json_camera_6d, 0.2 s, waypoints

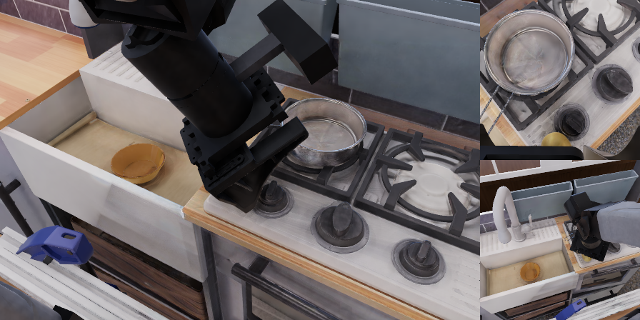R -4 27 440, 50 51 70, 32 65 -69, 56. Camera 351, -3 -71 -70
{"arm": {"position": [-0.004, 0.027, 0.440], "rotation": [0.807, -0.569, -0.160, 0.320, 0.648, -0.691], "gripper": 0.056}}

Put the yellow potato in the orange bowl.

{"arm": {"position": [-0.006, 0.027, 0.442], "rotation": [0.810, -0.566, -0.149, 0.325, 0.647, -0.690], "gripper": 0.056}}
